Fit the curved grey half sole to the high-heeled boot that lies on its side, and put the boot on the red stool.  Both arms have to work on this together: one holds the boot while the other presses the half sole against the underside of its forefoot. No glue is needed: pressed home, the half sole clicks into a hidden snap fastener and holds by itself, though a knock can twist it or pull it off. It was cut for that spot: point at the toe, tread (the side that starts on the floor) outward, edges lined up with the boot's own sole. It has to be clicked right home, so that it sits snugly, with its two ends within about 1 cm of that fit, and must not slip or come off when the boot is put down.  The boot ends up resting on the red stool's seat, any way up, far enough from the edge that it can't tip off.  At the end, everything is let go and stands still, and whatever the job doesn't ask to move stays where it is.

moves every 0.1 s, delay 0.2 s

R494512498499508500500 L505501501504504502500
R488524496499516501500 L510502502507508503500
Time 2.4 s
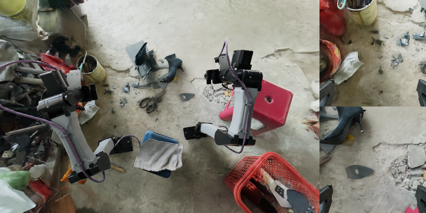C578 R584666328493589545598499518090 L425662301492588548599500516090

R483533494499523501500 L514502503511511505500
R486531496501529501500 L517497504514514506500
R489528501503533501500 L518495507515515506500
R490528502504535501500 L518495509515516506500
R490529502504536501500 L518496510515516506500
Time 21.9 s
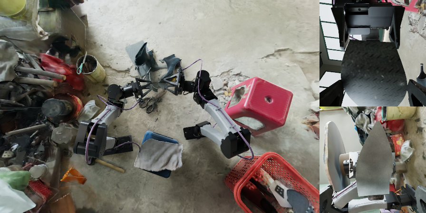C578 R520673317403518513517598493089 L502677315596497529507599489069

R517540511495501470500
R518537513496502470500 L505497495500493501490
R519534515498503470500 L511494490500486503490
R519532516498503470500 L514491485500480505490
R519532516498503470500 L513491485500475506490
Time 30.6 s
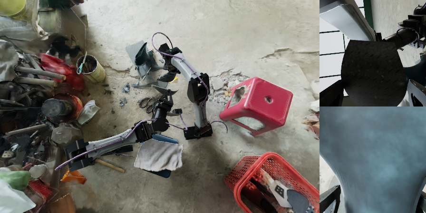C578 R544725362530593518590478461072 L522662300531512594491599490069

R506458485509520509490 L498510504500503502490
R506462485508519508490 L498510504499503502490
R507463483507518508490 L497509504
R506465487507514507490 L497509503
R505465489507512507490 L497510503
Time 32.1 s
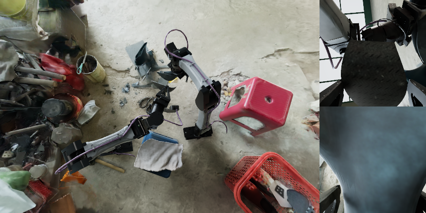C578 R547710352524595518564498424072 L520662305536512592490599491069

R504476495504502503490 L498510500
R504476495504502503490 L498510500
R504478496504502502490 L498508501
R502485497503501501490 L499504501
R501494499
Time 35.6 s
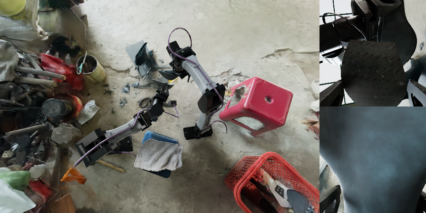C578 R548704351522595521562502422072 L521683316536516592489598487069

L513514524502503490490
L513505521502502490490
L514498519503502491490
L514493517503502491490
L512494515503501492490
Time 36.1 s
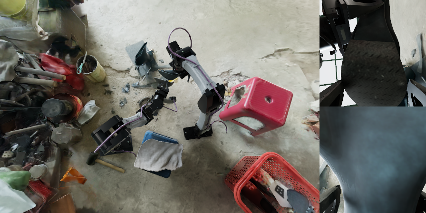C578 R548704351522595521562502422072 L524695324538517591492599485069

L509497513502501494490
L508498512501501494490
L507498511501501495490
L508496511501500495490
L508496512501500496490
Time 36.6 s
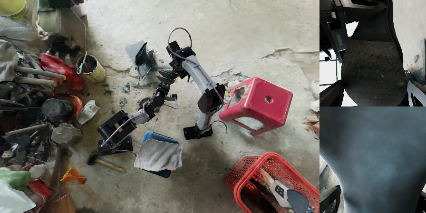C578 R548704351522595521562502422072 L526697329540514591496599487069

L508495510501500496490
L505495508501500496490
L504496506500500496490
L504496505500500497490
L504497505500500497490
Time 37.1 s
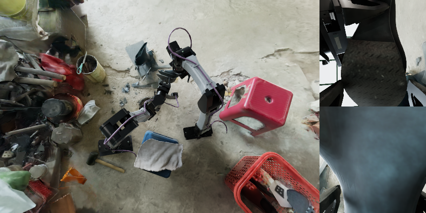C578 R548704351522595521562502422072 L527697331540513591497599487069

L504497505500500497490
L503498504
L501499502
hold
hold
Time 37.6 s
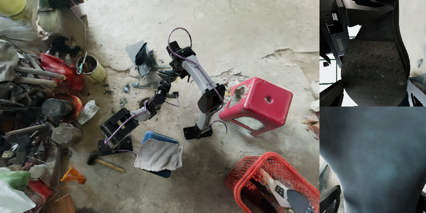C578 R548704351522595521562502422072 L528696332540512591499599487069

hold
L501502502
L502505503501499498490
L503506505
L503504506
R499501498499500501490 L503499507
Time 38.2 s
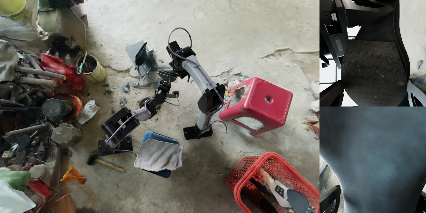C578 R548704351522595521562502422072 L529697333540512591501599487069

R498501496498499501490 L502496509
R497501494497498501490 L502499508
R496502491496497501490 L503500507
R496502490495497501490 L502500506
R495503487494496501490 L502499506
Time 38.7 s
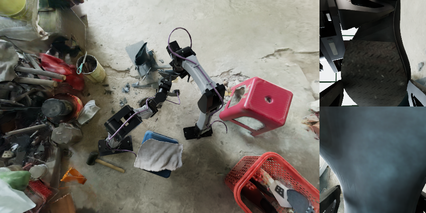C578 R548704352522595521562503422072 L530697336540510591502599488069

R494503483492495502490 L502499506
R494503483492495502490 L501499504
R494504483492496502490 L501498504
R493503483492496502490 L501498504
R493503483492496502490 L500498504
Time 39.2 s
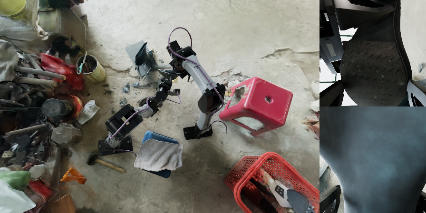C578 R548704352523595522563503422072 L531698337540510591502599488069

R493503483492496502490 L500498504
R493504482492496502490 L500499503
R493505481491496502490 L500499503
R493505481491496502490 L500499503
R493505481491496502490 L500499502
R493505481491496502490 L500499502
R493505481491496502490 L500499502
R493505481491496502490 L500499502
R496504487494498502490 L499500500
R499502493497500501490 L499500498499501501490
R499502495 L499500497
R500502497498501501490 L499500496
R499502496 L499500496
R499502496 L499500496
R499502496 L499500496499501501521
R499502496 L498500496499501501521
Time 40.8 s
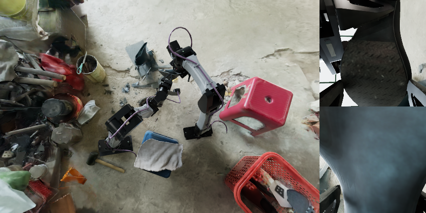C578 R548704352523595522563503422072 L531697337540510591502599488069

R499502497 L498500496499501501516
L498499496
L497498497
L498498498
L496499493
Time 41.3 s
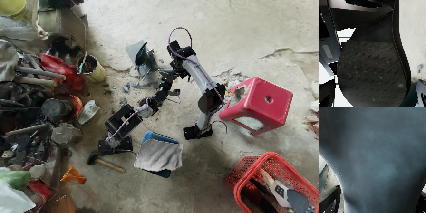C578 R548704351522595520563502422072 L531698337541512590501599487088

L494500488
L489498476
L488494470
L489491469
L494490481502499497500
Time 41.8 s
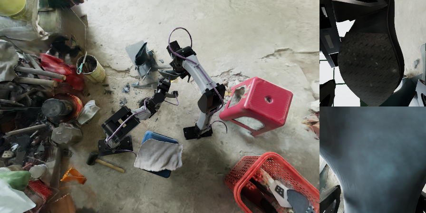C578 R548704351522595520562502422072 L527699332541514590499599485088

L493492486502498497500
L493494487502497498500
L492496485501497498500
L495494487502498498500
L495493490502498497500
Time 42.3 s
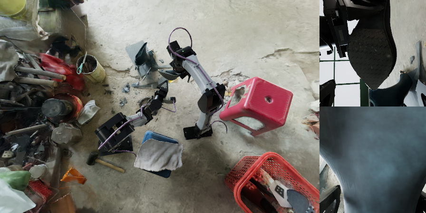C578 R548704351522595520562502422072 L524697323542514590499599485088

L495495492502498498500
L495495492
L496495492
L496495491
L498495494
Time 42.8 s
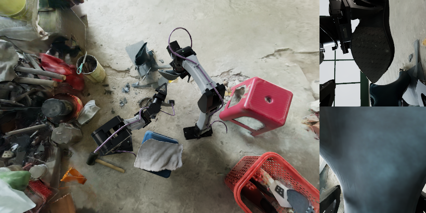C578 R548704351522595520562502422072 L522696319542514590499599485088

L499496497
L500496499
L500497499
L500497499
L500497499
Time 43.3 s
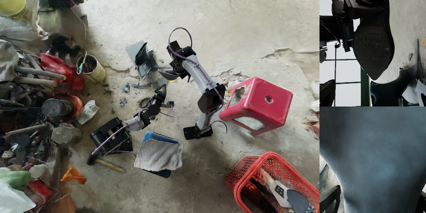C578 R548704351522595520562502422072 L521696317542513590499599486088

L500497500
hold
hold
hold
hold
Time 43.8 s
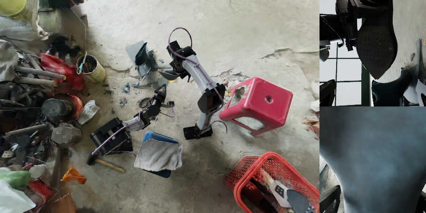C578 R548704351522595520562502422072 L521695317541511591501599487088

L501502500
L501502500
L501502500
L500502500
L500502500
L500502500
L500502500
L500502500
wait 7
R519488508501496500490
R537476516502492499490
R553464521503489499490
R561454522504487499490
R560449514505484498490
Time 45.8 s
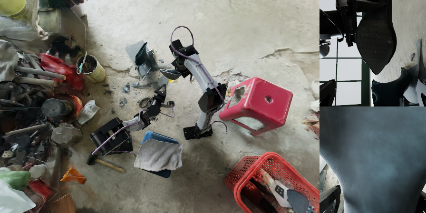C578 R554703354523595520564500424072 L521695317541511591501599487088

R556446506505482497490
R555445499504481496490
R555446497504481496490
R555447494505481495490
R555449489504481494490
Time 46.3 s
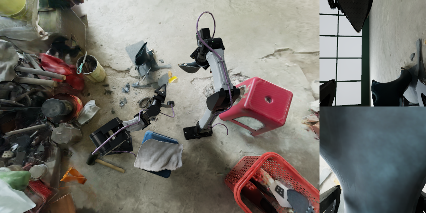C578 R580689361525594525573499432072 L521695317541511591501599487088

R553448485504481492490
R552447483505481491490
R544451481505482492490
R536456481505484492490
R530460482505485493490
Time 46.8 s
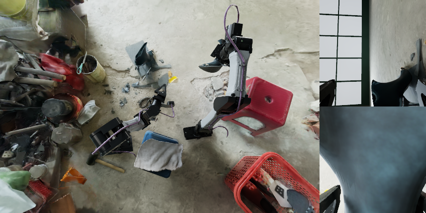C578 R606675358530591530582491443072 L521695317541511591501599487088

R517468489505488495490
R519470488505489495490
R522470486505490495490
R529468482505491494490
R522469485506493495490
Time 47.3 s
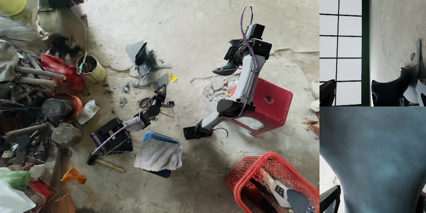C578 R619667352534589531587483453072 L521695317541511591501599487088

R522471485506494494490
R523475483504494495490
R529477481503495494490
R524478484504497495490
R523480484504497495490
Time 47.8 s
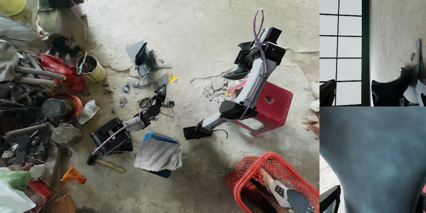C578 R632663344538588529587476457072 L521695317541511591501599487088

R523481482504497495490
R529481478503497495490
R523481483504498495490
R522482482504497495490
R521482481503497495490
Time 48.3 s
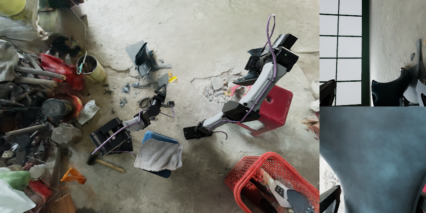C578 R645662335542588523585471456072 L521695317541511591501599487088

R525482476503497495490
R520482481504498495490
R519482480503498495490
R518482479503497495490
R523483474502498495490
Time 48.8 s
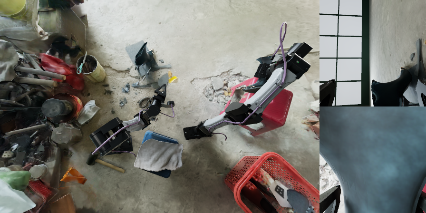C578 R656662325545588517583466455072 L521695317541511591501599487088

R518482479503498495490
R517484478502499495490
R516486477502499495490
R519488473501500495490
R516489477502500496490
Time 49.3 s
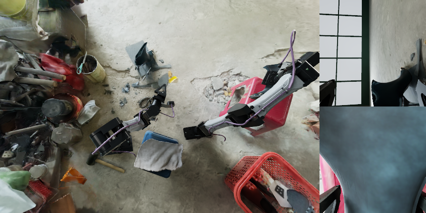C578 R665662315547588511581462456072 L521695317541511591501599487088

R512492480502501496490
R508494486502501497490
R508495487502502497490
R508493488503502496490
R508493489503502496490
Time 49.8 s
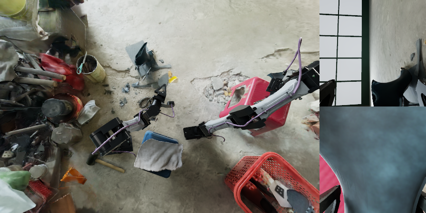C578 R671663305546588505580461454072 L521695317541511591501599487088

R507493492503502496490
R506491495504501495490
R506491495504501495490
R506492495504501496490
R507491494504502495490
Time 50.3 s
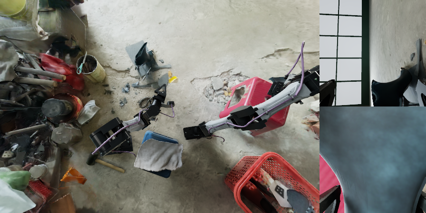C578 R673665300545589500578461452072 L521695317541511591501599487088

R506490497504501495490
R505490500504500495490
R504490502504499495490
R503489503505499495490
R503490503505499495490
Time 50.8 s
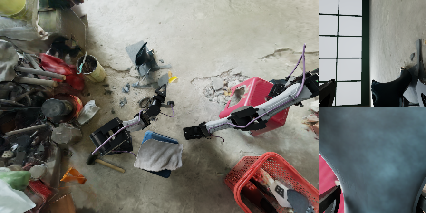C578 R674665298545589498577460450072 L521695317541511591501599487088

R503490503505499495490
R502490503504499495490
R501490502504499496490
R500492503503499497490
R500497502
R500501502
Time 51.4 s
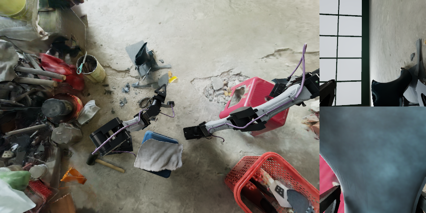C578 R675663298549587501575458449072 L521695317541511591501599487088

R500503502
R500502501
hold
hold
hold
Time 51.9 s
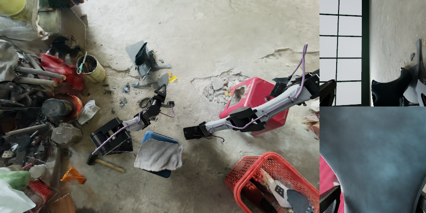C578 R675663298549587502575458449072 L521695317541511591501599487088

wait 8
R500504500
R500507500
R500509500
R500507500
R500503500
R500499500502500497490
R499497499502500497490
R499497499502500497490
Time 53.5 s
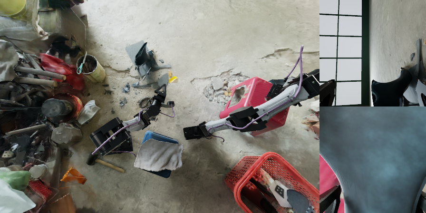C578 R675669298546589500577460450072 L521695317541511591501599487088

R498498499502500497490
R498499499502500497490
R498501499502500497490
R498502499
R499506499
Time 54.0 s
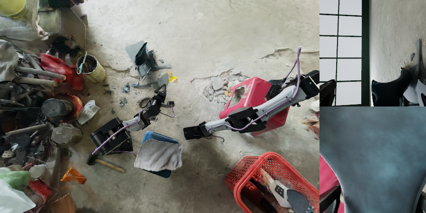C578 R675670299548588501576459450072 L521695317541511591501599487088

R499510499
R500500500
R500500500500500500490
hold
hold
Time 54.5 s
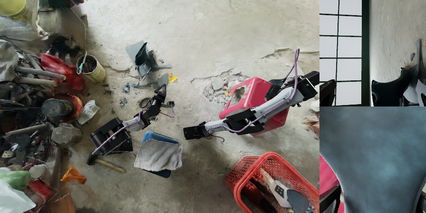C578 R675669298551586503575458449072 L521695317541511591501599487088

hold
R500501500500500500519
R500500500500500500519
R500500500500500500517
R498501499
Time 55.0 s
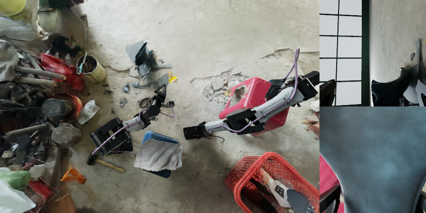C578 R675669299551586503575458449080 L521695317541511591501599487088

R498502499
R498502498
R493493498
R487485498
R478469498503498499500
R471460496506497497500
R464455497509494496500
